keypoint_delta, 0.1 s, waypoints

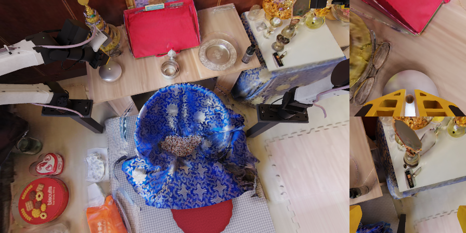R 512 512 562, 2 89 46, 100 0 -3, 94. L -286 701 496, 41 80 43, 72 1 -69, 7. Camera 816, 0 95 32, 100 0 0

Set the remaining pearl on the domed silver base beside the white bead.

R500500500500500500500500500 L493525496489509490496509485
